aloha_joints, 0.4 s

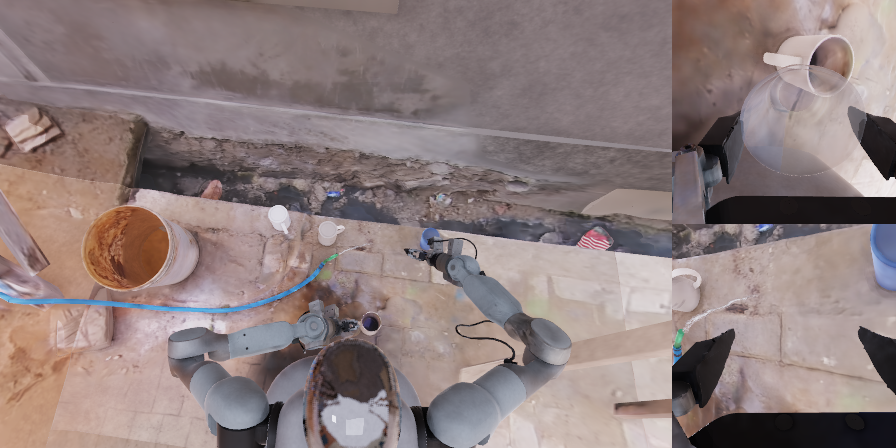R joints -7 36 -57 72 108 -22 1, 576 -275 205, 48 38 -79, 0 -90 -43, 92. L joints 27 -49 55 -108 -124 0 -47, 270 -18 176, 13 -43 -89, 22 -87 45, 74. Camera 75 22 1609, 40 1 -92, 3 -100 0
[0.467, -0.860, 0.961, -1.891, -2.168, -0.003, -0.818, 0.80, -0.118, 0.622, -0.999, 1.252, 1.891, -0.383, 0.022, 1.00]

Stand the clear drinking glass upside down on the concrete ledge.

[0.508, -0.772, 0.890, -1.864, -2.181, 0.075, -0.532, 0.36, -0.170, 0.587, -0.979, 1.278, 1.971, -0.390, -0.140, 1.00]
